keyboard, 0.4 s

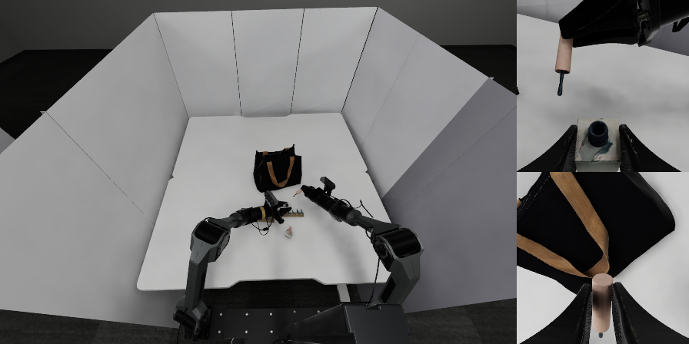R 209 800 547, -41 46 79, 71 70 -4, 13. L 119 840 473, 87 31 39, 43 -8 -90, 27. Camera 963, -1 78 63, 100 2 0

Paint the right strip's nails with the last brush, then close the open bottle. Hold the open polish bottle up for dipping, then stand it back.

R> a63 r23 s12 i17 q23 l14 x13 L> a47 f37 w22 k1 e6 j10 x27
